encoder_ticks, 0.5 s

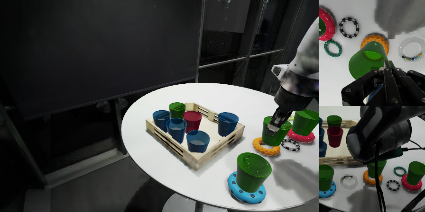R joints -8 4 13 -151 -22 160 14, 465 46 107, 15 -9 -98, -21 97 -12, 4. Camera 286 563 448, 76 -42 -49, -51 -86 -4
1962,2089,2192,335,1793,3869,2208,4

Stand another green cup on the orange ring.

1958,2101,2188,337,1767,3891,2227,0
